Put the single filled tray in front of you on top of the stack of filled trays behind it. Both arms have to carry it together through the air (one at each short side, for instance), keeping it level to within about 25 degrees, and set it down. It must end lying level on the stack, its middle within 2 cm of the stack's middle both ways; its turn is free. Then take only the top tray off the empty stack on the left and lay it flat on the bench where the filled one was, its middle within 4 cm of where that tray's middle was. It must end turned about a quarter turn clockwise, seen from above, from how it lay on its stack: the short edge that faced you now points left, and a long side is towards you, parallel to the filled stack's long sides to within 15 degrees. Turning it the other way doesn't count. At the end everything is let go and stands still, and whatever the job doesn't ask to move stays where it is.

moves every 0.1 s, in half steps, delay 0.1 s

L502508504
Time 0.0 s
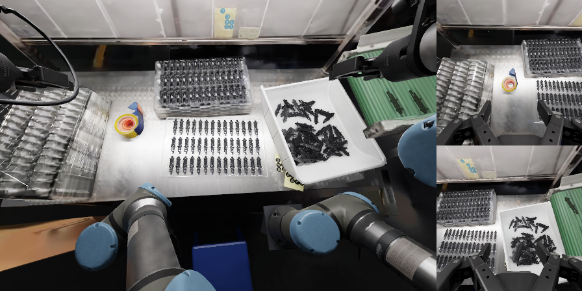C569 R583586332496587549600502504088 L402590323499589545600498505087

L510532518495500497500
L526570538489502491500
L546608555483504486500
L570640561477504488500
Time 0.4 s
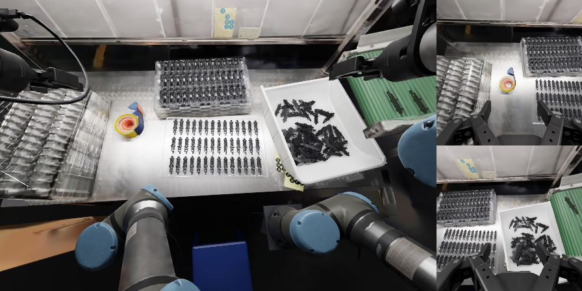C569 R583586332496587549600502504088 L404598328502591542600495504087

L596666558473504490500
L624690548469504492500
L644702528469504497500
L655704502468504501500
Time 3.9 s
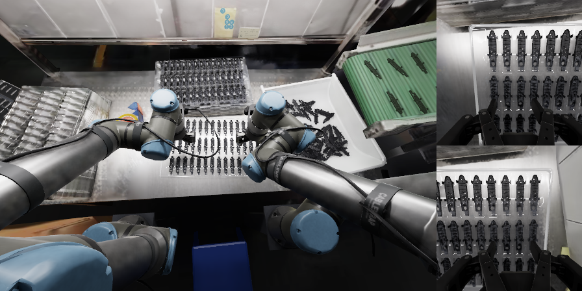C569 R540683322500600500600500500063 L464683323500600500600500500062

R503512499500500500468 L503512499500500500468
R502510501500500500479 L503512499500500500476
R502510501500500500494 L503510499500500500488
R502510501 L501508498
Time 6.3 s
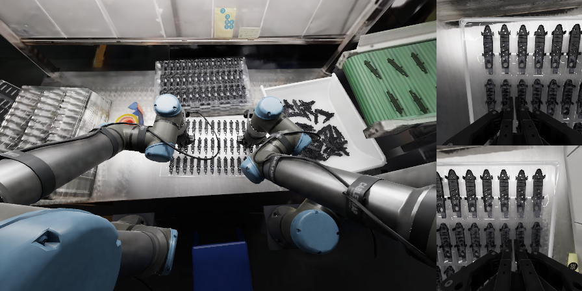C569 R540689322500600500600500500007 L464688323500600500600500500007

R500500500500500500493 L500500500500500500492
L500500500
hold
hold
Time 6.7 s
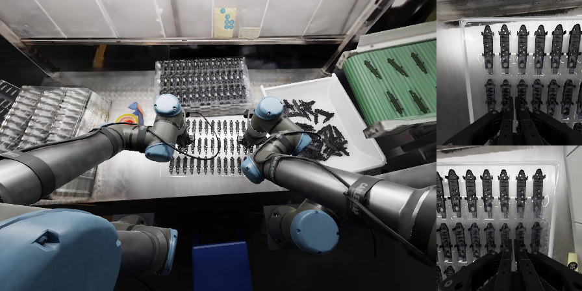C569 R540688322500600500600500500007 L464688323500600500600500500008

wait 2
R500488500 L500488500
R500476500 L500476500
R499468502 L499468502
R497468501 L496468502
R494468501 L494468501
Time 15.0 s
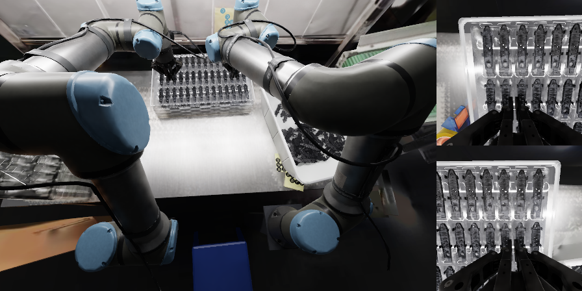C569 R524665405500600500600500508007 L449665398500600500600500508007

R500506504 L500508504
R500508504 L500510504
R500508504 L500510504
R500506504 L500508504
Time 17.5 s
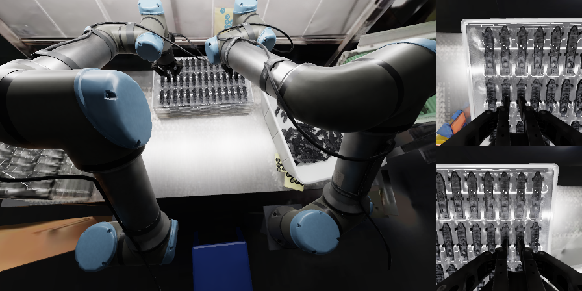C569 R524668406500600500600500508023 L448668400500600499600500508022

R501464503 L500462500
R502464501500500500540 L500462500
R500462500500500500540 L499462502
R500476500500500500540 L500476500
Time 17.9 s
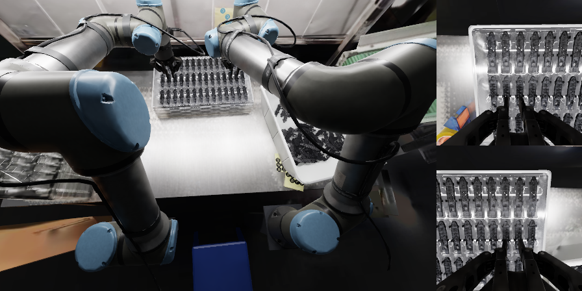C569 R524662406500600500600500509032 L448662400500600499600500508022

R499488502502500501540 L500488500
R502498501502500501538 L500496500
R500498500500500500526
R503496499500500500514
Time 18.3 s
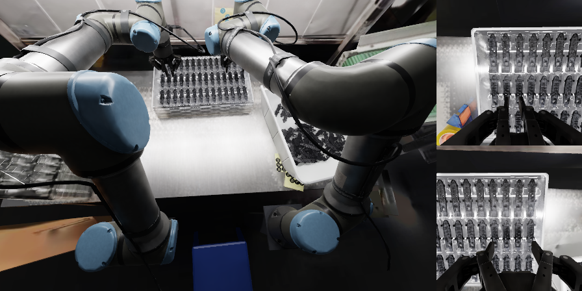C569 R524660406500600500600500509080 L448660400500600499600500508022

hold
hold
hold
hold
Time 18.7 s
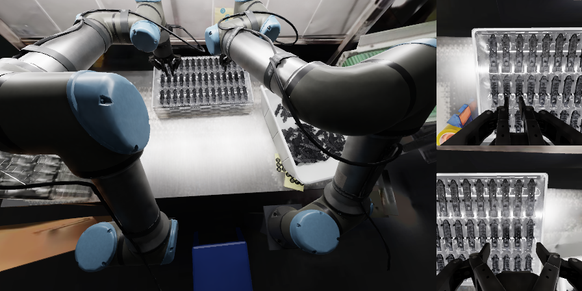C569 R524660406500600500600500509088 L448660400500600500600500508022

R514484492
R549444472
R598396439
R639356404
R662344373
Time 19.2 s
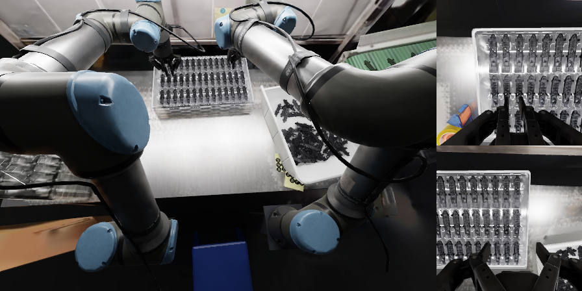C569 R535648399500600500600500509088 L448660400500600500600500508022

R662352354
R645376351
R615408367
R571446410
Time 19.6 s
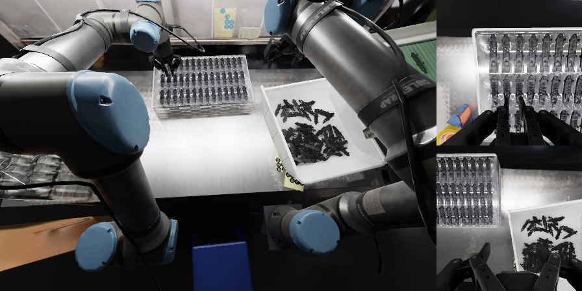C569 R563622374500600500600500509088 L448660400500600500600500508022

R531478458
R508496491
hold
hold
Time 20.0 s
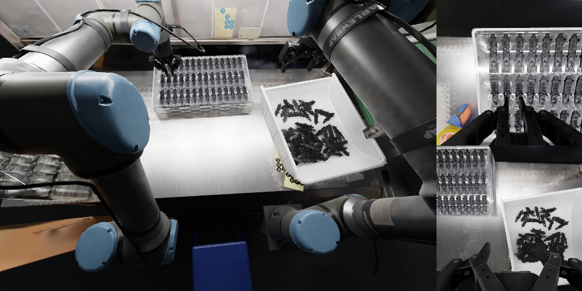C569 R570617365500600500600500509088 L448660400500600500600500508022

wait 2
L494498501500498500500
L479494503500490500500
L454490506500478500500
L426482508502466501500
L403476507502456501500
L381470505502446501500
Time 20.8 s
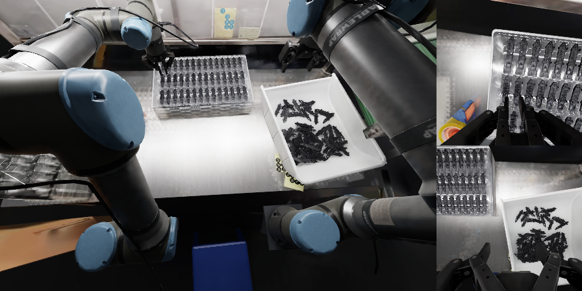C569 R570617365500600500600500509088 L439658401499600500597501523022

L361468499500436500500
L345462494501428498500
L332460485501422498500
L322456474503416499500
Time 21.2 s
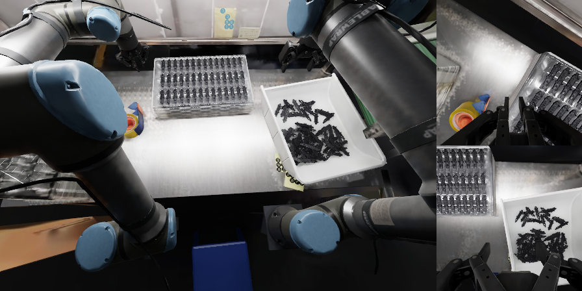C569 R570617366500600500600500509088 L413652400500600500580500560022

L315454463502412501500
L310452452500408500500
L308454440500406500500
L310450429500404500500
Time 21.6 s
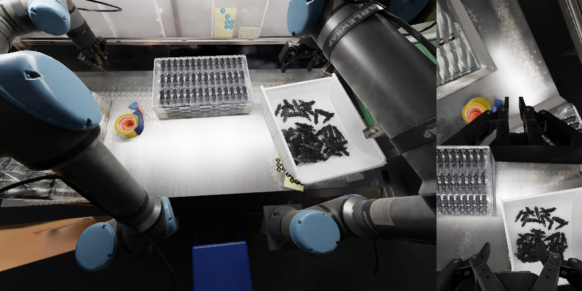C569 R570617366500600500600500509088 L379644393499600500535500594022

L316450416500404500500
L323452406501404498500
L334454399503406499500
L345454394502410501500
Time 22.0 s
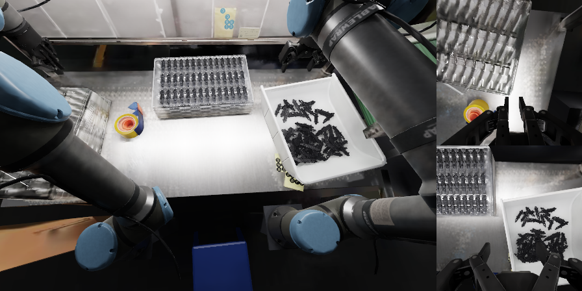C569 R570617366500600500600500509088 L346635378499600500474500597022

L358458391500414500500
L371460389498418499500
L387462395501424498500
L402464400501430498500
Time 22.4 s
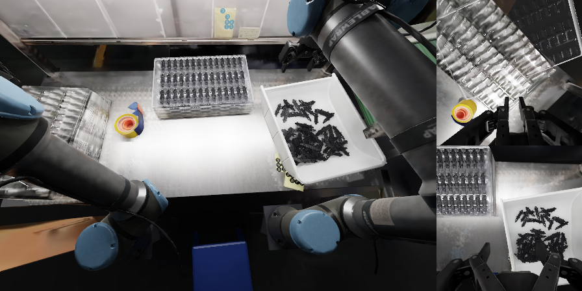C569 R570617366500600500600500509088 L320628358499600500427500569022

L418468410501438498500
L433474419500448500500
L447478435500458500500
L463484450500470500500
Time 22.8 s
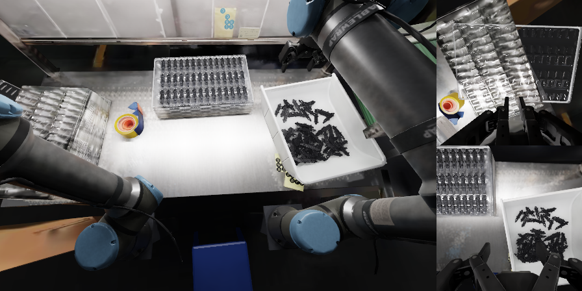C569 R570617366500600500600500509088 L306622342500600500407500537022

L477492469500482500500
L490496486500492500500
L497498498
hold
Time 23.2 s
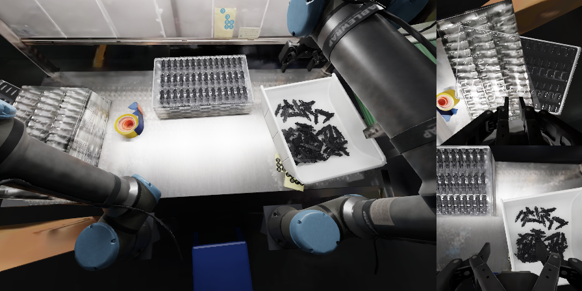C569 R570617366500600500600500509088 L302621336500600500403500526022

hold
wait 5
L494522498500504500500
L481574493500512500500
L471636486500520500500
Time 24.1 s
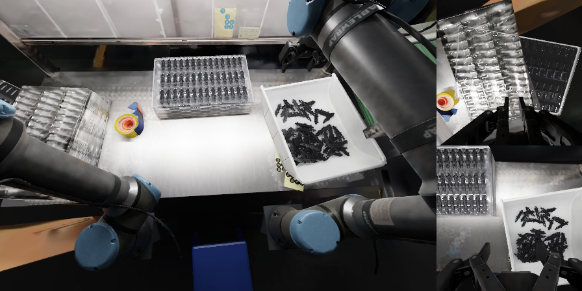C569 R570617366500600500600500509088 L301623336500600500404500527022

L470674476500526500500
L479666473500526500500
L491620477500520500500
L498556489500508500500
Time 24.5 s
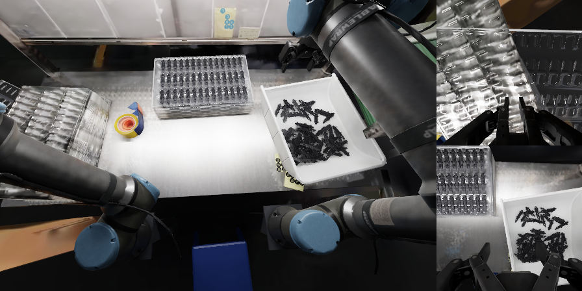C569 R570617366500600500600500509088 L296651332500600500409500542022

L499516497
hold
hold
hold
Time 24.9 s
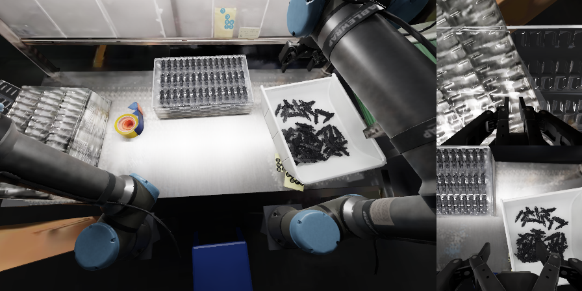C569 R570617366500600500600500509088 L296655332500600500410500543022

hold
L501506498
L501510498
L501514498
L500512500
L502510501
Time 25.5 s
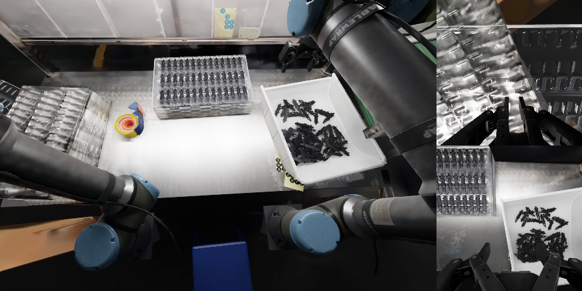C569 R570617366500600500600500509088 L296657331500600500410500543022

L502510501
L502510501
L502510501
L502508501
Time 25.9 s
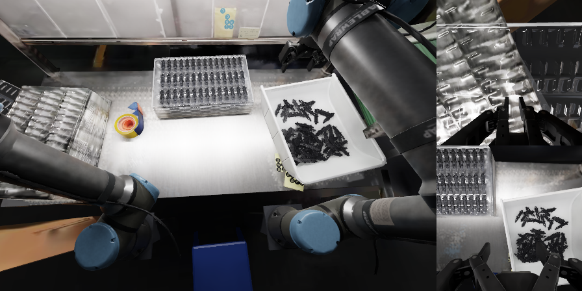C569 R570617366500600500600500509088 L296659331500600500410500543022

L502506501
L502504501
L502504501
L502506501
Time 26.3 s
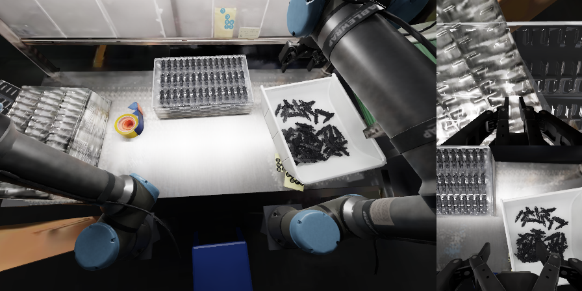C569 R570617366500600500600500509088 L296660331500600500410500543022

L500508500
L502508501
L502506501
L502506501
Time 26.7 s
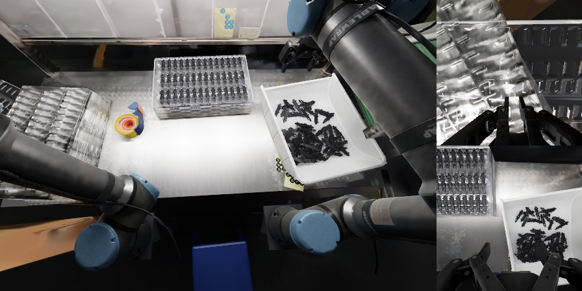C569 R570617366500600500600500509088 L296661331500600500410500543022

L502506501
L502506501
L502506501
L502504501
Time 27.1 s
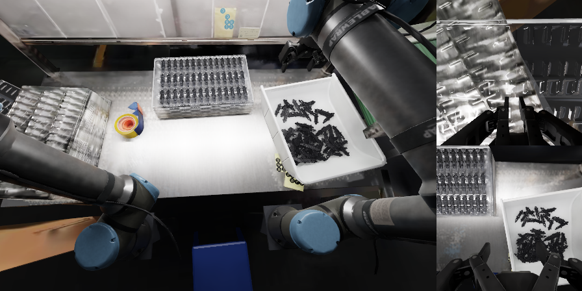C569 R570617366500600500600500509088 L296662331500600500410500543022

hold
L502500501500500500477
L502500501500500500477
L500500500500500500478
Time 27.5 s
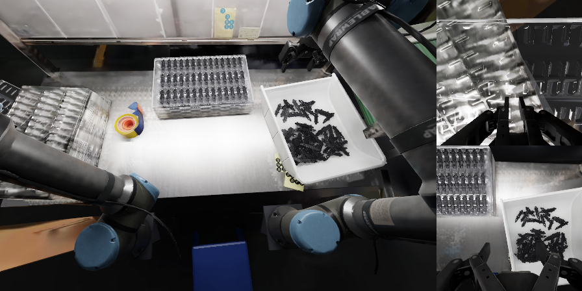C569 R570617366500600500600500509088 L296662331500600500410500543015

L500500500500502500492
L500500500500502500492
L500500500500500500492
hold
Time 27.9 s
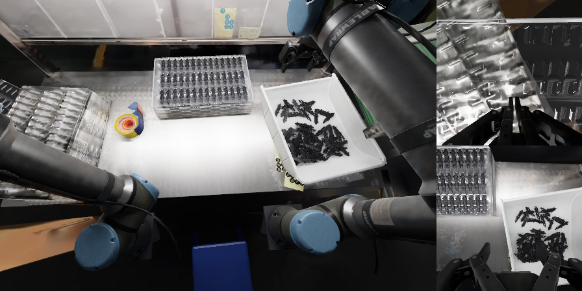C569 R570617366500600500600500509088 L296662331500600500410500544007

hold
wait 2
L500488500
L500478500
L503468499
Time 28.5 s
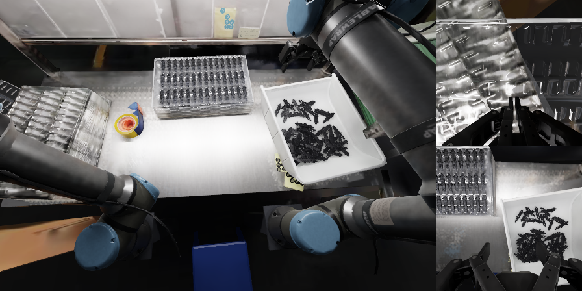C569 R570617366500600500600500509088 L296661331500600500410500543007

L506466499
L516474494
L523482491
L527488487
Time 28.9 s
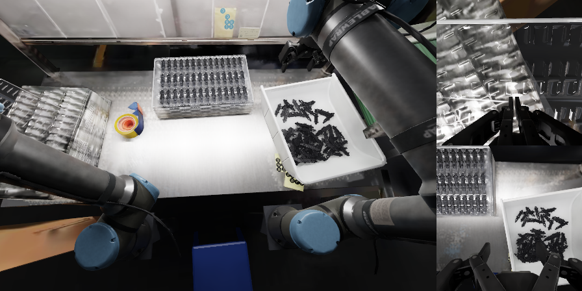C569 R570617366500600500600500509088 L298657330500600500410500543007

L526490488
L526490488
L528492489
L529490488
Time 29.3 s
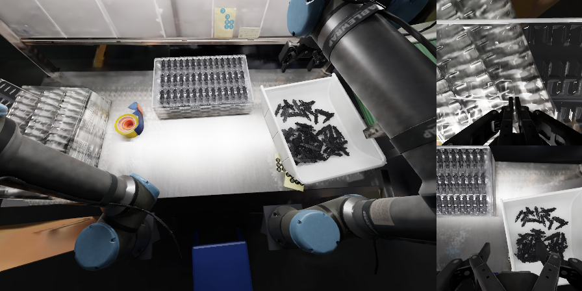C569 R570617366500600500600500509088 L303656328500600500410500543007

L529492488
L527490487
L526492488
L527490487
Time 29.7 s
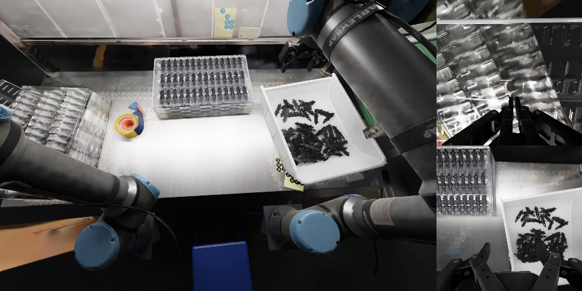C569 R570617366500600500600500509088 L308655325500600500410500543007

L529492488
L529492488
L528492489
L526492488
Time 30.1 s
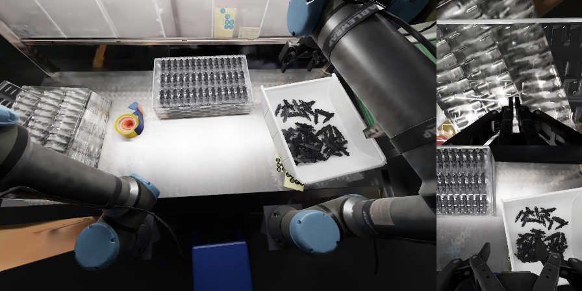C569 R570617366500600500600500509088 L314654323500600500410500543008

L526492488
L517494492
L516492494
L516494494
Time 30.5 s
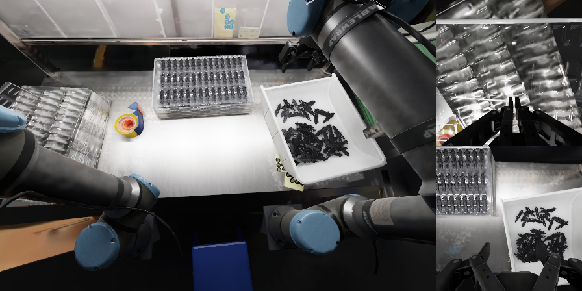C569 R570617366500600500600500509088 L318653321500600500410500543008

L519494493
L519494493
L516494494
L516494494
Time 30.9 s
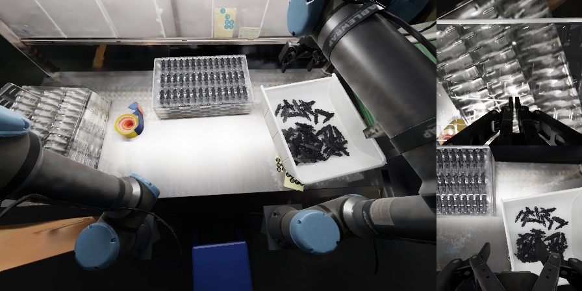C569 R570617366500600500600500509088 L321652320500600500410500543008

L513496494
L512494496
L512496496
L509496496
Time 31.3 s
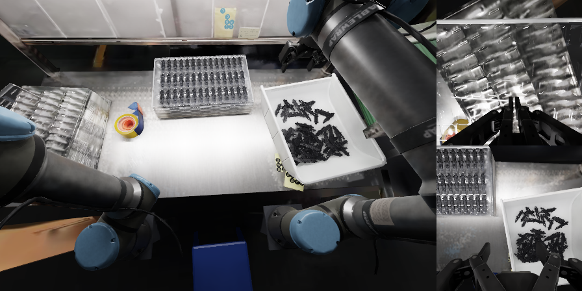C569 R570617366500600500600500509088 L323652318500600500410500543007

L509496496
L508494498
L509496496
L508498498
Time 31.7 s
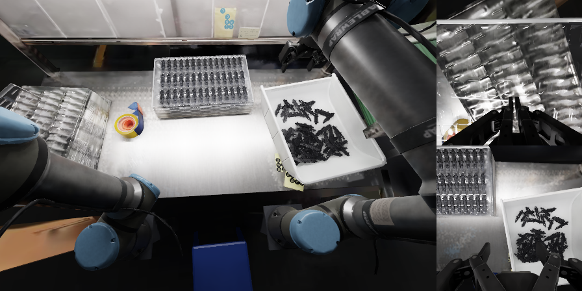C569 R570617366500600500600500509088 L325651318500600500410500543008

L507498497
L506496499
L506496499
L506496499
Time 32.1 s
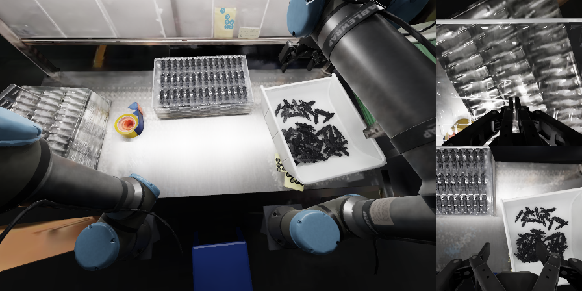C569 R570617366500600500600500509088 L326651317500600500410500543008

L506496499
L506496499
L506498499
L507498497
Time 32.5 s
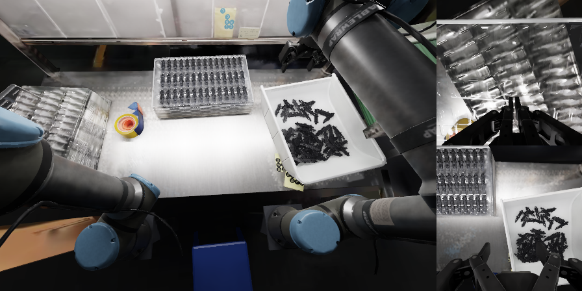C569 R570617366500600500600500509088 L326651317500600500410500543008

L507496497
L506496499
L506496499
L506498499
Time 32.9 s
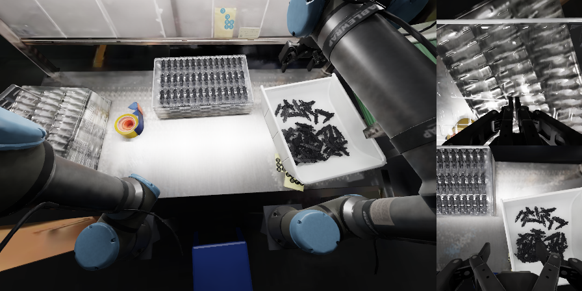C569 R570617366500600500600500509088 L327651316500600500410500543008

L503498499
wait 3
L506498506500504500492
L522498521500512500492
L548500545500526500492
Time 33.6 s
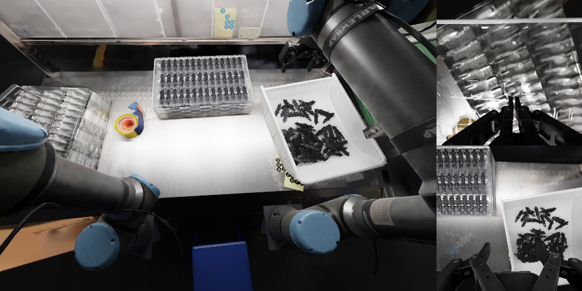C569 R570617366500600500600500509088 L329651317500600500410500545008

L575502569500540500492
L604506585500552500492
L631506595500564500492
L659508601500572500492
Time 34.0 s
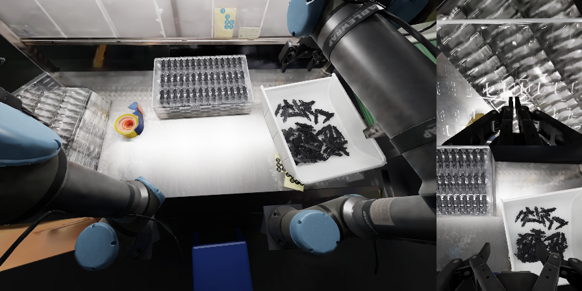C569 R570617366500600500600500509088 L343651330500600500425500566008

L681506599500582500492
L704508592500588500492
L726508577500594500492
L741510561502598501492
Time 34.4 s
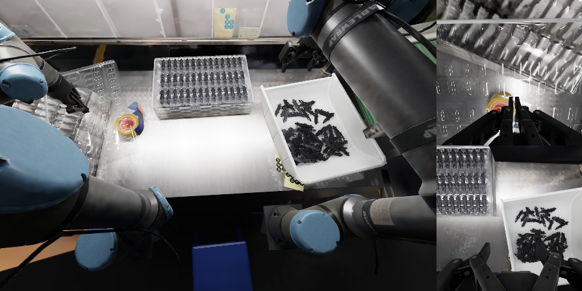C569 R570617366500600500600500509088 L378653347500600500469500595008

L750510539502600501492
L756510516500602500492
L756508490500602500492
L749510467500600500492
